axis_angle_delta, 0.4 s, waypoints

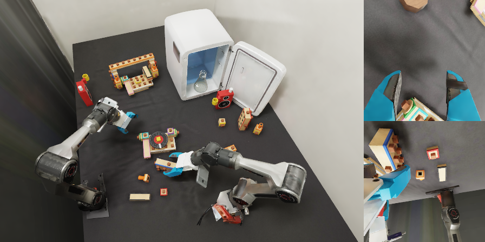R 139 -12 75, 13 48 -87, -96 27 1, 68. L 360 184 87, 40 -6 -92, 75 -55 36, 75. Camera -191 -45 1030, 51 -3 -86, -3 -100 1

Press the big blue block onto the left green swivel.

right position: 9.9 -1.1 5.7; rotation: -0.30 -0.27 0.92 12.5; gripper: 6.8
left position: -11.7 -7.2 1.5; rotation: -0.75 0.66 0.07 32.1; gripper: 7.0
